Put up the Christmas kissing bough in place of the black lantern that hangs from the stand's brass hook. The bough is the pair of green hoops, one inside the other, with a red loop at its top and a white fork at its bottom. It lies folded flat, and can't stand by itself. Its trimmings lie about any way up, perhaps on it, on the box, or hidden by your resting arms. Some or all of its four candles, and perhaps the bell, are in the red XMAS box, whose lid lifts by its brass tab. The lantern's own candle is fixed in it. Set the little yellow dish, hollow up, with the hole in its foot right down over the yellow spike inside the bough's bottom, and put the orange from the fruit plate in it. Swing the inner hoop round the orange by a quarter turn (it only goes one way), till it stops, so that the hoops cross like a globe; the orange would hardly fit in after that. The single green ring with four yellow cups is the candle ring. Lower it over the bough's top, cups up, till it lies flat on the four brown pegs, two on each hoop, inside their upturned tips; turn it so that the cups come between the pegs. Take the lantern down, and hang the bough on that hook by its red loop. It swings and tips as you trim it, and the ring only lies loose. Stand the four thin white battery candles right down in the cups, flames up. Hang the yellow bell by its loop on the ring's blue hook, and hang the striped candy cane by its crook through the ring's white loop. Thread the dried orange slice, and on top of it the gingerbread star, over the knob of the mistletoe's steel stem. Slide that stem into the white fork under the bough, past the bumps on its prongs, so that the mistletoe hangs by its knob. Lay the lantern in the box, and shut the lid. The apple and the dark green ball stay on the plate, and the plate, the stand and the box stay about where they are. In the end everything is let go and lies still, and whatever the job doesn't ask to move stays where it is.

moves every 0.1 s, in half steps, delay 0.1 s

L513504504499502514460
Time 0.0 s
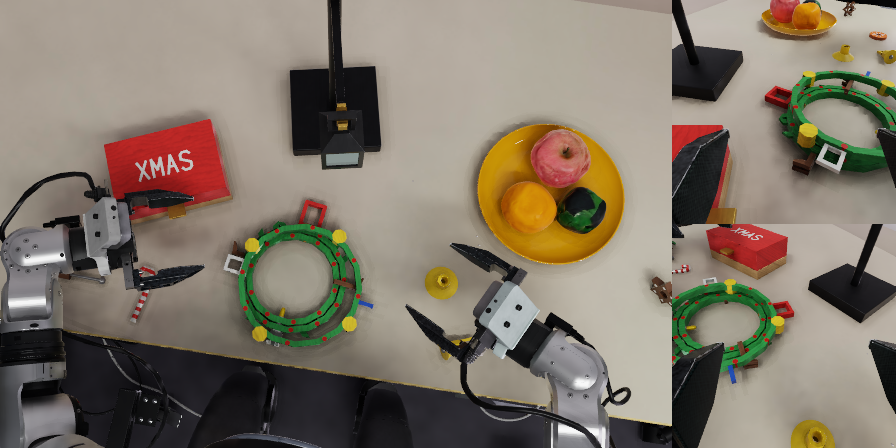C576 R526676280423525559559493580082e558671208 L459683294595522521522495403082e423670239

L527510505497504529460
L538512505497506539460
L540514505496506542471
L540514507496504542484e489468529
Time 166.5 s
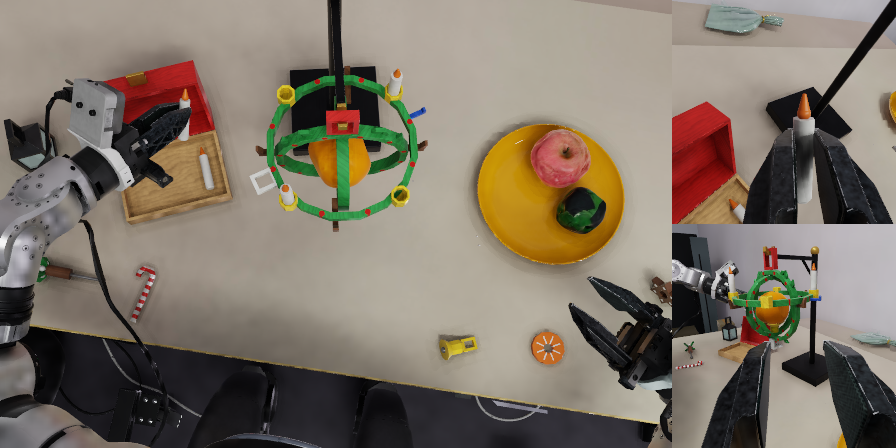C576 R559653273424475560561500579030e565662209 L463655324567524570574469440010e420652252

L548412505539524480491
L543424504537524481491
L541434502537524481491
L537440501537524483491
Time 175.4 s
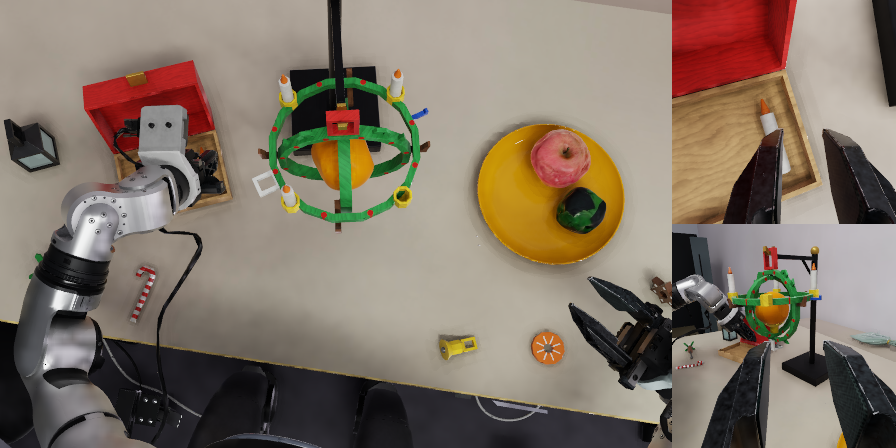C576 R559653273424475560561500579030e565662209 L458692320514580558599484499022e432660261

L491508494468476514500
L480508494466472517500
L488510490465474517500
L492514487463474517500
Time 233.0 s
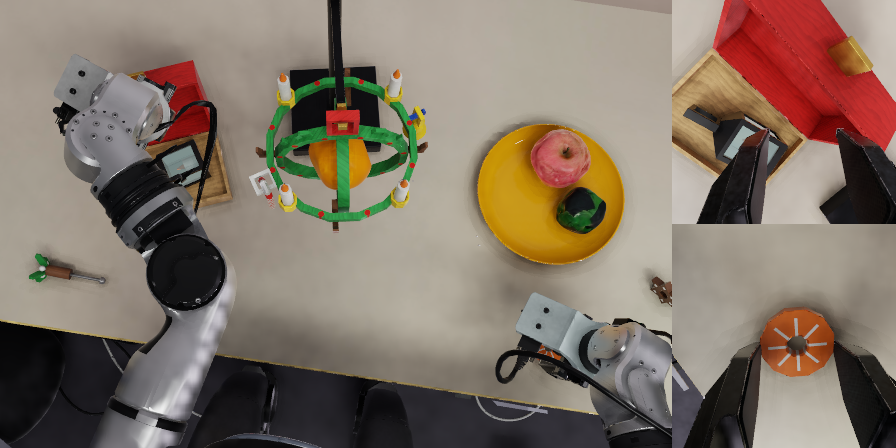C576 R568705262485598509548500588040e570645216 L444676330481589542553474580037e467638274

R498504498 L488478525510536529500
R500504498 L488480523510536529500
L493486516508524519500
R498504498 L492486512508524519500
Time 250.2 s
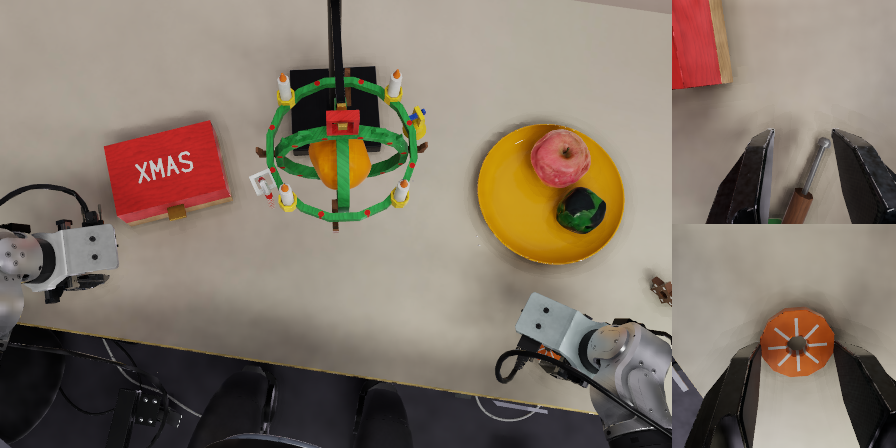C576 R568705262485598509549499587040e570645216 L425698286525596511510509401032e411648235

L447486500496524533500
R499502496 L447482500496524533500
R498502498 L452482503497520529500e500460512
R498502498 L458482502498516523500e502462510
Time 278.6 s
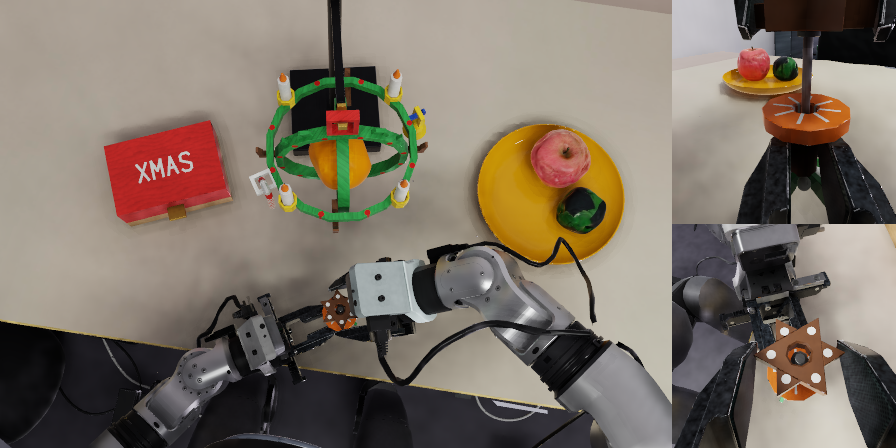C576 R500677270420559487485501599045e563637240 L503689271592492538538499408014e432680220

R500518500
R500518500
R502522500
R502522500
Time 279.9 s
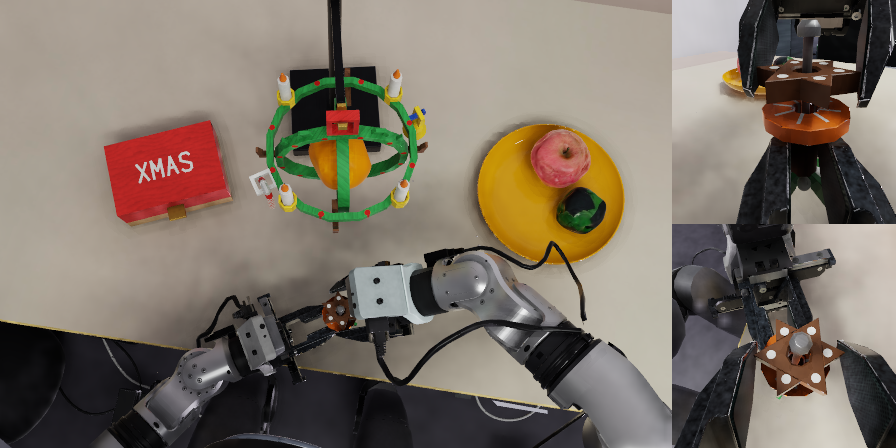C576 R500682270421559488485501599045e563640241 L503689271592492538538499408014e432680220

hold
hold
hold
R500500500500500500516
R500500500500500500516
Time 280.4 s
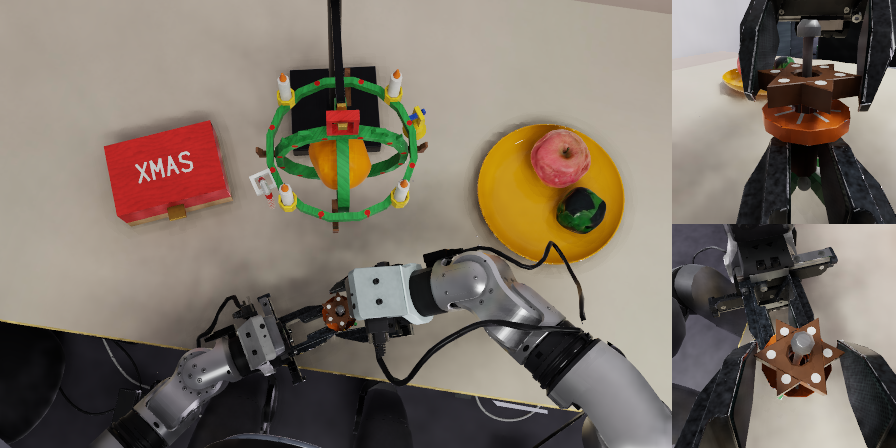C576 R500682270421560487485501599046e563640241 L503689271592492538538499408014e432680220

R500500500500500500514
hold
hold
hold
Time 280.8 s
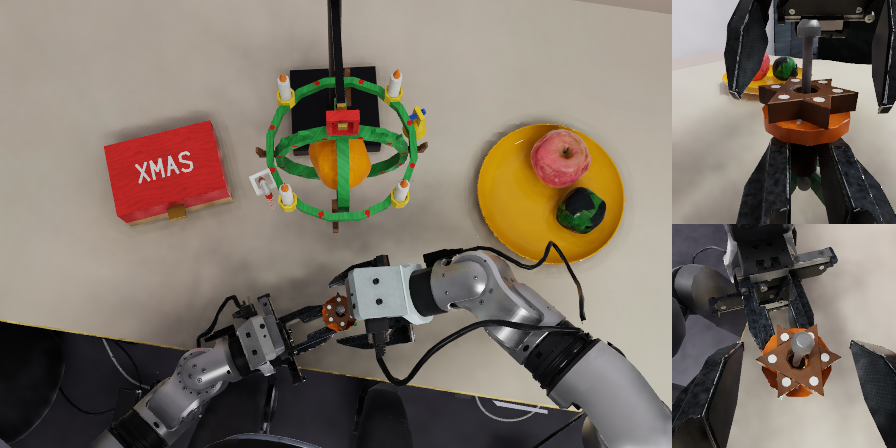C576 R500682270421560487485501599060e563640240 L503689271592492538538499408014e432680220

hold
R525482503
R548464507
R542464508
R533470512504506511522
R535476514506514519522
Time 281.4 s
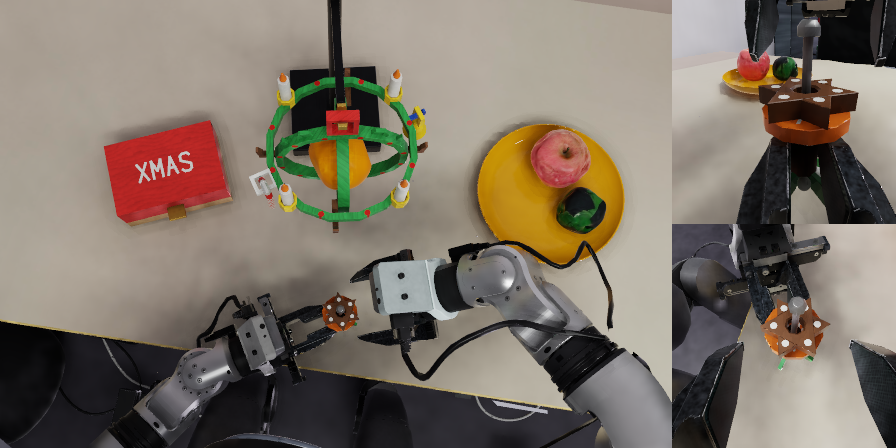C576 R506678271420559488485501599069e565638237 L503689271592492538538499408014e433680220

R541480521507524527512 L495500527500486500490
R535482524510528531500 L490502555500472500490
R531482527511530535500 L487506574500462502490
R534482528513532534500 L484514578499460504490
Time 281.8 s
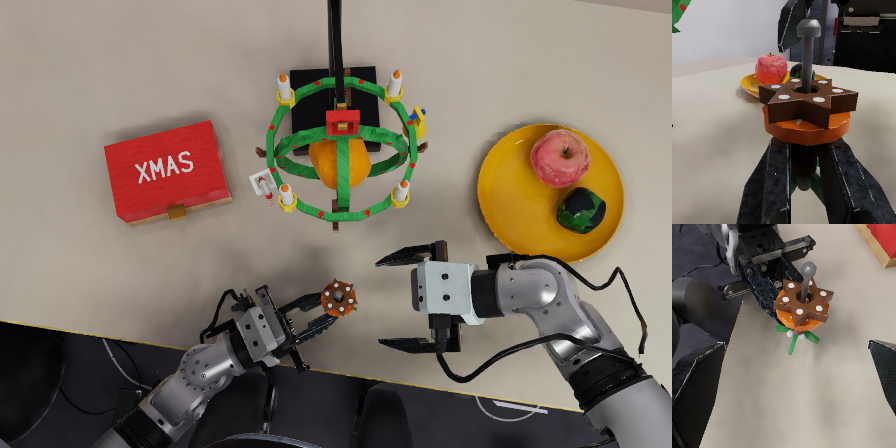C576 R513677273411546502501497600081e567640232 L502688279586490550550499414014e435681221

R534482528513532534500 L484514578499458504490
R536482530513534534500 L482516577497458505490
R537482532513534534500 L482514577497460505490
R539482531512534532500 L482514577499460506490
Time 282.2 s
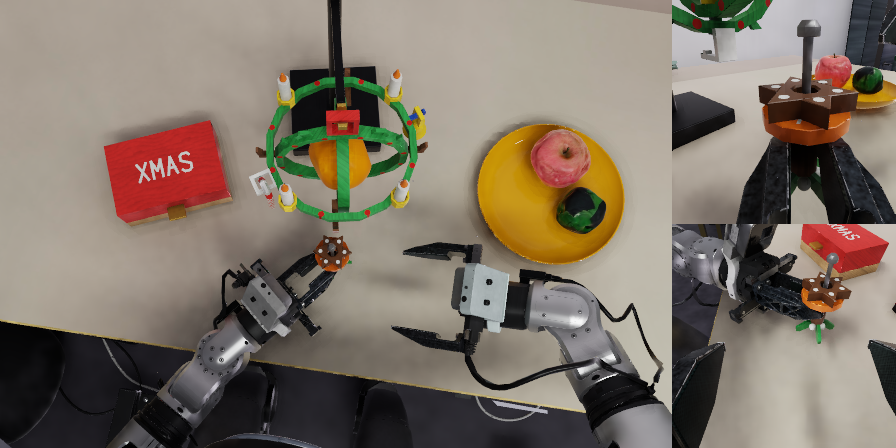C576 R519677277406527522521495598081e568644227 L500689292571490570570498429014e442684224

R538484529512534532500 L484514576499460506490
R538484527512532532500 L484516574497460507490
R528486521508522523500 L489512549499474504490
R528486519508522521500 L491512540499480504490
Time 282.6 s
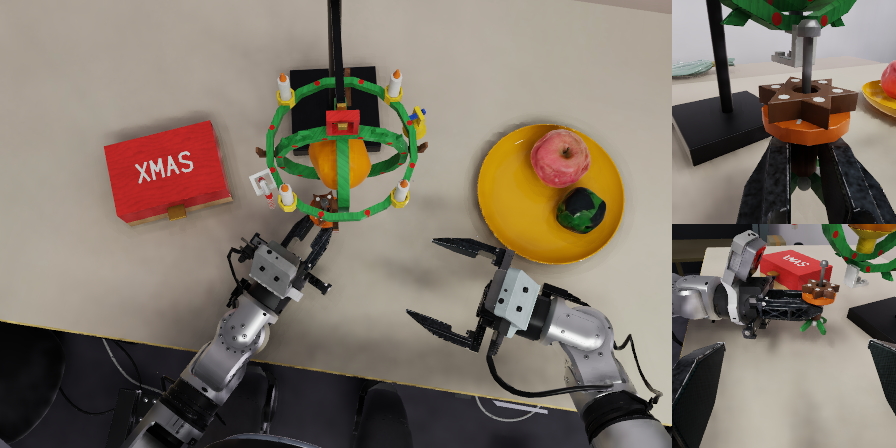C576 R525675282409507541540495591081e568649225 L497690306552492585585498447014e449686229

R526490518506522519500 L497510539499482504490
R525492516506522521500 L502504540500482502490
R519492513505514513500 L501506524501488504490
R518492511504512511500 L504506520501492504490
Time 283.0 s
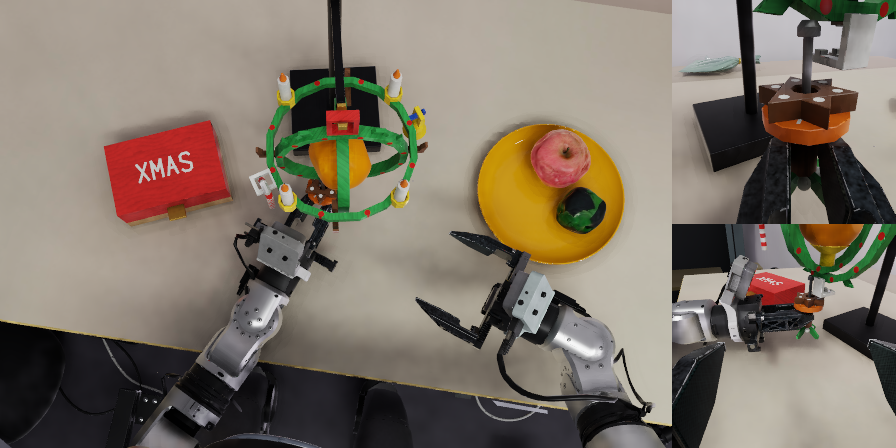C576 R528675283413498549549497587081e568652224 L497691311544493589590498455014e452686232

R516494509504510509500 L510500519
R516496507504510509500 L514498520502498502490
R516496507504510509500 L511502516500498502490
R513496506502510510500 L511502514500496502490
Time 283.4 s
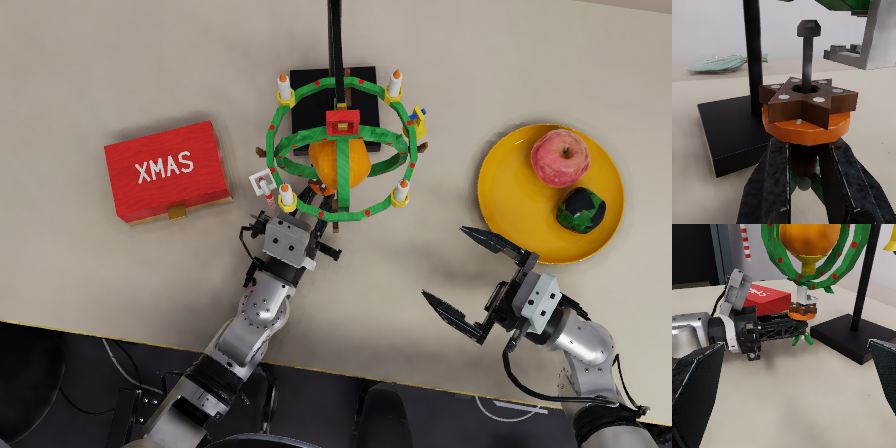C576 R530674285416492553554498584081e567654224 L498691314542493591591499458014e455686235

R513496506502510510500 L511500514
R513496506501510508500 L511498516503498504490
R511496506501508506500 L508498511
R507498503 L507498505
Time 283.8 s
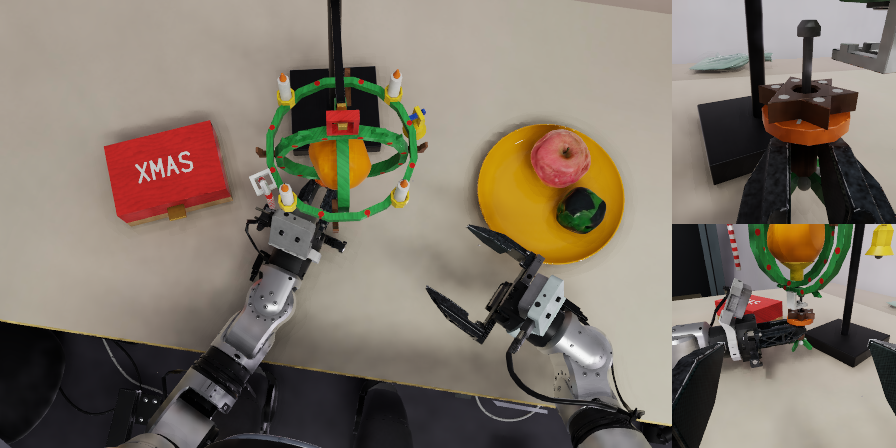C576 R532674285419488557557500582081e567655223 L499692317540493591592499460014e456685237

R504500501 L506496501
R504500501 L508494500
R504500501 L508494500
R504500501 L506496501
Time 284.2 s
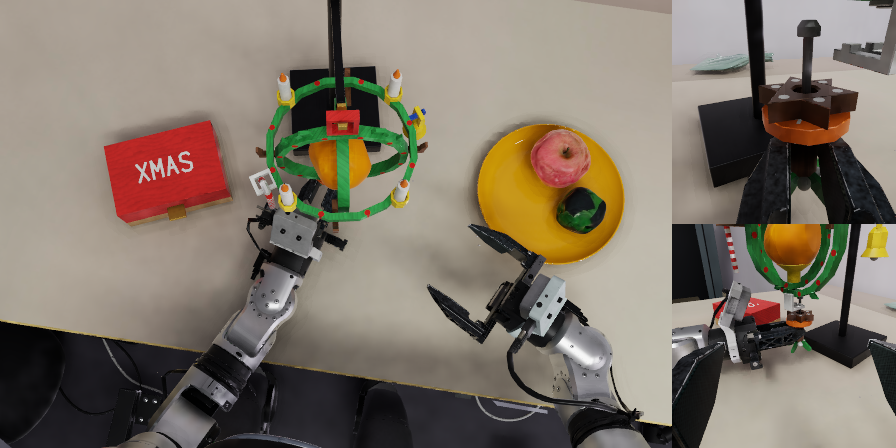C576 R532674286419487558558501581081e567655223 L499691317540493591592500460014e457685237

L504498499
hold
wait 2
L513500502
L523500502
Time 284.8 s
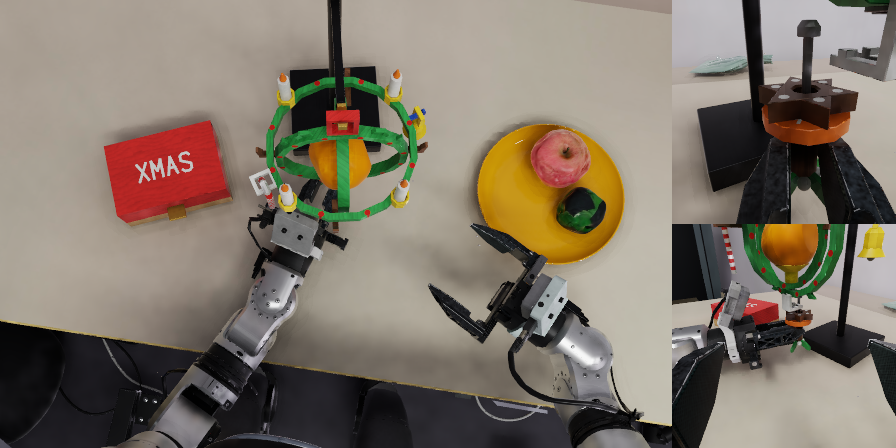C576 R532674286420487558558501581081e567655223 L500691317540493591592500460014e457685238

L519500494
L507502484
L501500475
L501500471
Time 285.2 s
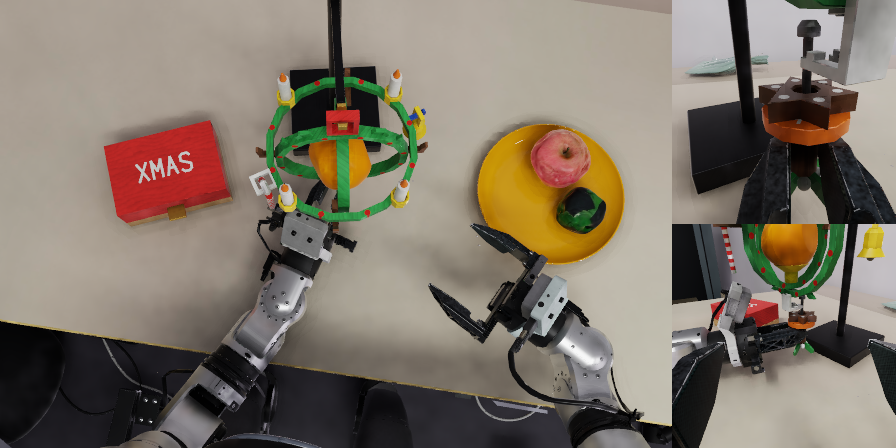C576 R532674286420487558558501581081e567655223 L502691315540493591592500460014e458685236

L502500479
L503498481
L501500484
L501502482
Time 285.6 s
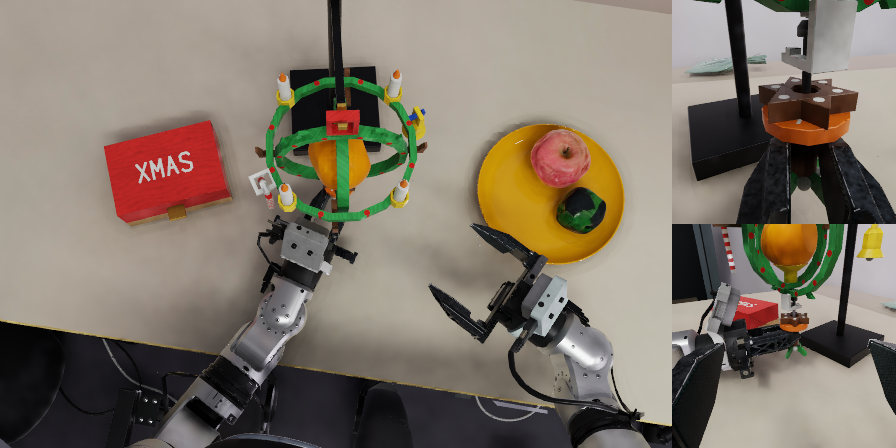C576 R532674286420487558558501581081e567655223 L502691311540492591592500460014e457686233

L501502482
L502502487
L502504491
L501506494
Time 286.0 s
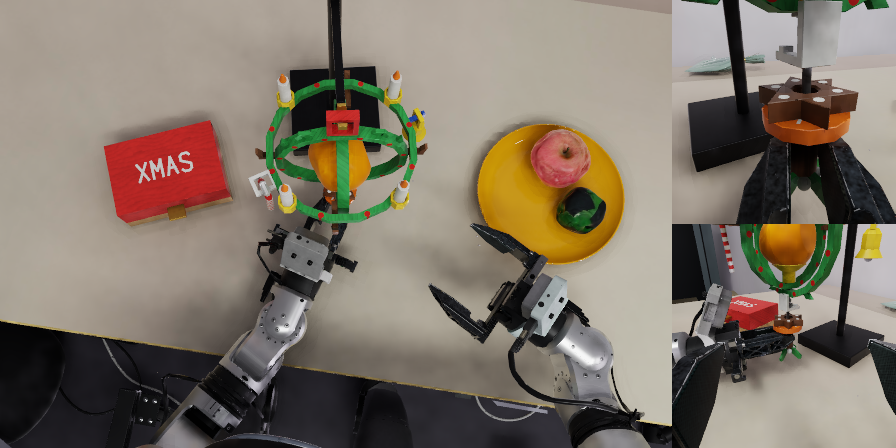C576 R532674286420487558558501581081e567655223 L502691310540492591592501460014e457686232

L502508498
L500510502
L500508502
hold
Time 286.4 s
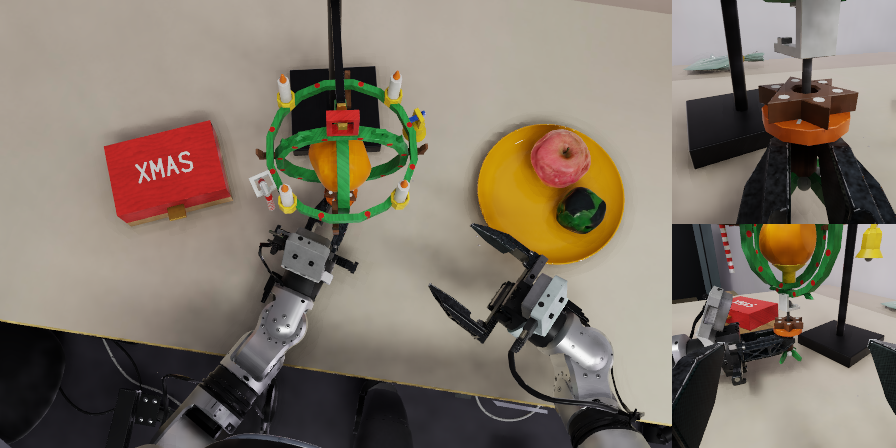C576 R532674286420487558558501581081e567655223 L502692310540493591592501460014e457686232

hold
hold
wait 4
L498502500500498500530
L498502500500498500530
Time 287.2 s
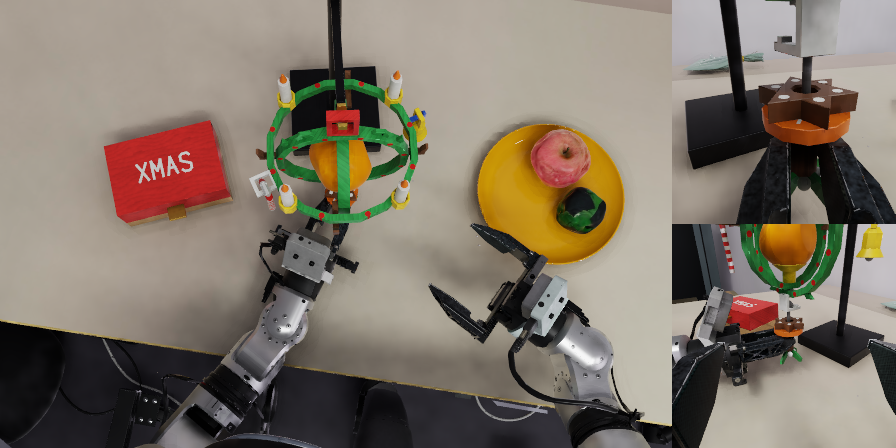C576 R532674286420487558558501581081e567655223 L503692310540492591592501460020e457686232

L498502500500498500522
L500500500500500500505
hold
hold
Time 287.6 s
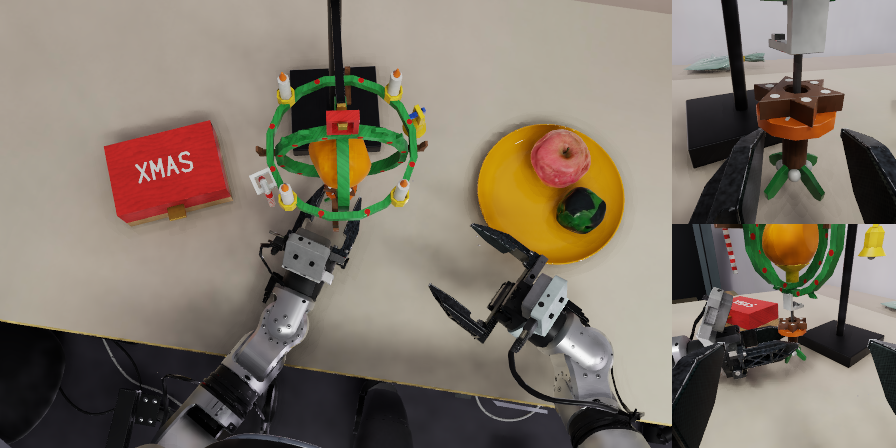C576 R532674286420487558558501581081e567655223 L502692310540492591592500460042e456686231

hold
L490502478500504502500
L482502457500508502500
L475496444500512500500
L477488443502516500500
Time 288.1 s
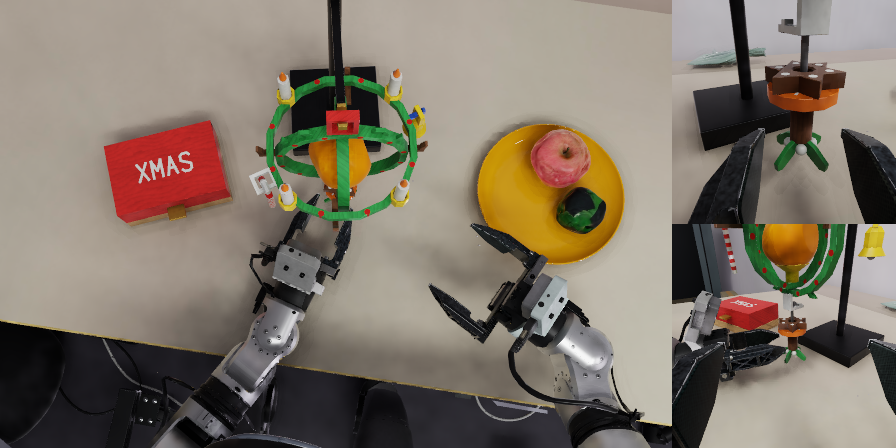C576 R532674286420487558558501581081e567655223 L499693304542494590591501458042e452686227

L467484443498522500540
L465482446496524501540
L469482453494524501526
L471484465494518499507
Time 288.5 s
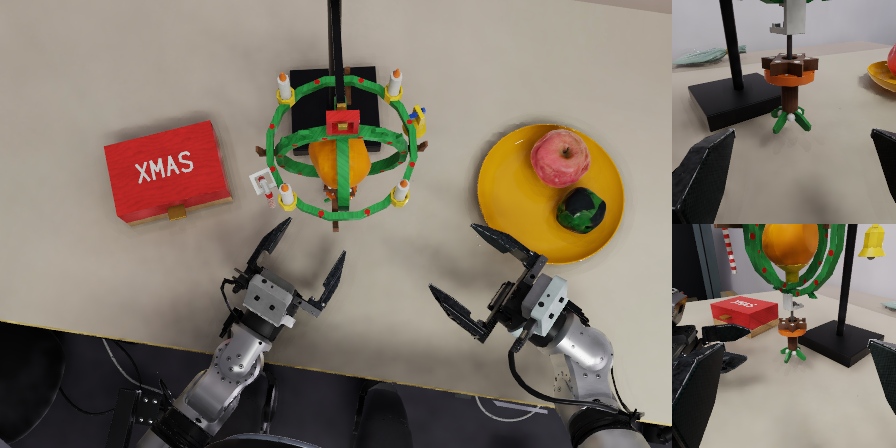C576 R532674286420487558558501581081e567655223 L493691293556496583583502444081e442684219

L472488473494514499500
L477492476496512499500
L480494481496510501500
L481496485496508501500
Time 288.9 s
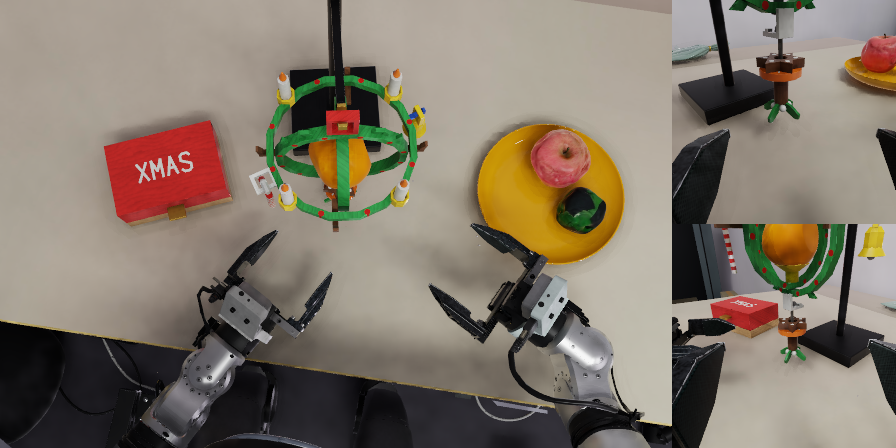C576 R532674286420487558558501581081e567655223 L490690289562499578578501438081e437681216

L482496489498506500500
L484498489496504501500
L484498489498504500500
L484496489498506500500
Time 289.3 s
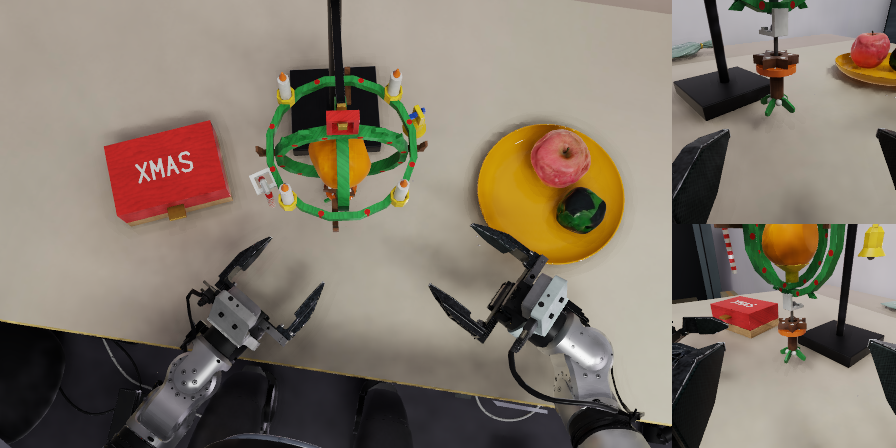C576 R532674286420487558558501581081e567655223 L488690286566500575575501434081e433679214

L486498492
L489498498
L492498500
L492500501
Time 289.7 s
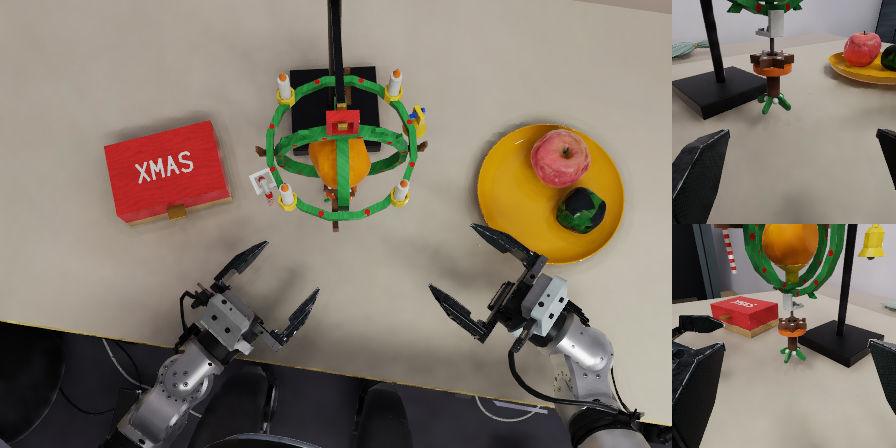C576 R532674286420487558558501581081e567655223 L487689285567500574574500433081e432679214

L492502501
L492502501
L494502499
L496502501
hold
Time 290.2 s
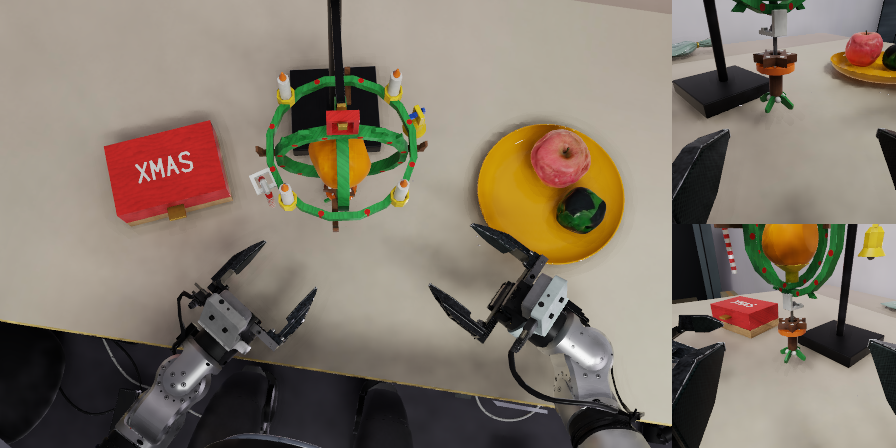C576 R532674286420487558558501581081e567655223 L486690285566501575575500434081e432678214

hold
hold
hold
hold
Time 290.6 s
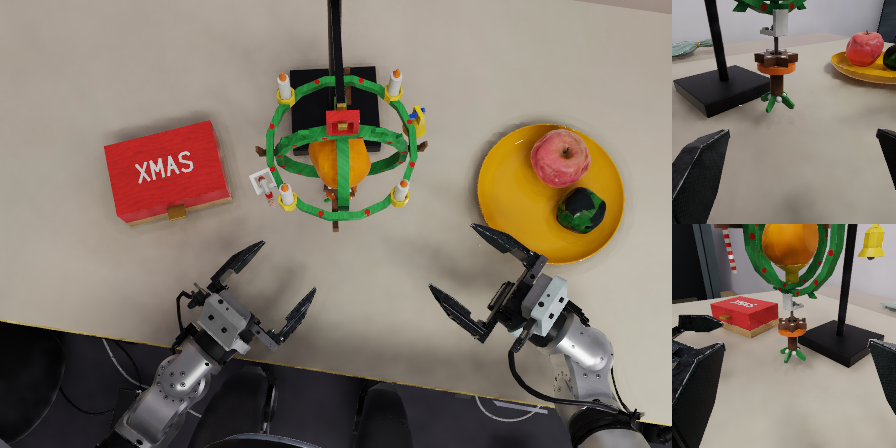C576 R532674286420487558558501581081e567655223 L486690286566501575575500434081e432678214

hold
hold
hold
hold
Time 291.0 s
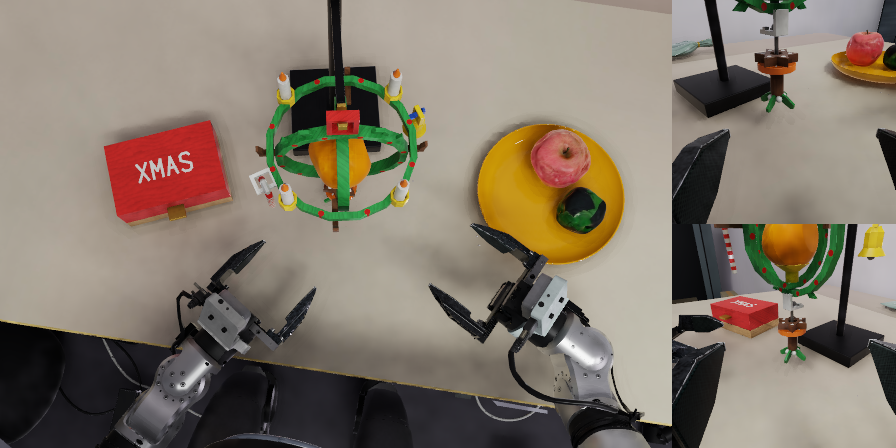C576 R532674286420487558558501581081e567655223 L486690286566501575575500434081e432678214

hold
hold
hold
hold
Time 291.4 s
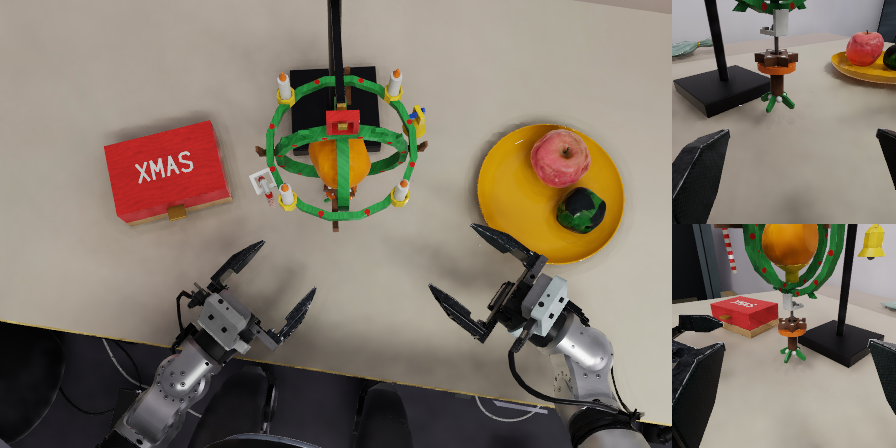C576 R532674286420487558558501581081e567655223 L486689286566501575575500434081e432678214

done
